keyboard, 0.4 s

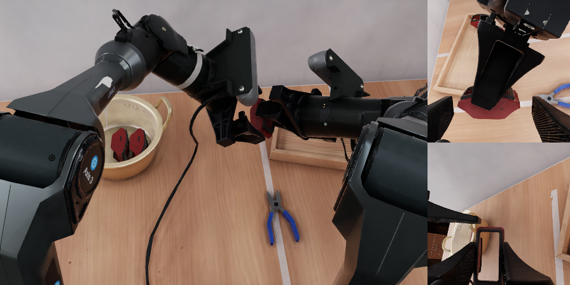R 90 576 504, -69 51 51, 64 76 12, 29. L 65 568 493, 68 73 10, 1 13 -99, 82. Camera 713, 0 79 61, 100 0 0

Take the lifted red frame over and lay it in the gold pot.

R> x7 L> d6 f6 w1 e1
